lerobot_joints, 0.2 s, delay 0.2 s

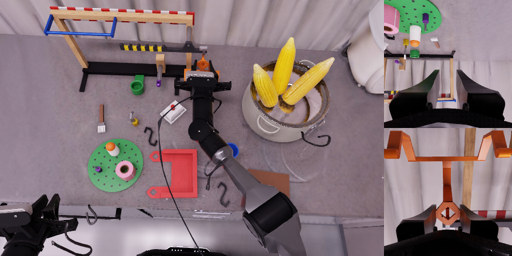R joints 34 135 -112 66 -37 -59, 612 -32 173, 100 0 -2, 0 100 1, 36. L joints 1 33 -36 5 44 -6, 206 321 173, 81 9 -57, -10 99 1, 21. Camera 139 0 772, 40 -1 -91, 3 -100 2
{"right_j1.pos": 34.4, "right_j2.pos": 134.7, "right_j3.pos": -111.8, "right_j4.pos": 65.8, "right_j5.pos": -36.7, "right_j6.pos": -59.3, "right_grip.pos": 41, "left_j1.pos": 1.1, "left_j2.pos": 33.3, "left_j3.pos": -36.3, "left_j4.pos": 5.5, "left_j5.pos": 43.9, "left_j6.pos": -6.0, "left_grip.pos": 24}

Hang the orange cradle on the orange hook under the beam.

{"right_j1.pos": 33.6, "right_j2.pos": 137.2, "right_j3.pos": -116.2, "right_j4.pos": 67.7, "right_j5.pos": -35.3, "right_j6.pos": -62.0, "right_grip.pos": 0, "left_j1.pos": 1.1, "left_j2.pos": 33.3, "left_j3.pos": -36.3, "left_j4.pos": 5.5, "left_j5.pos": 43.9, "left_j6.pos": -6.0, "left_grip.pos": 25}
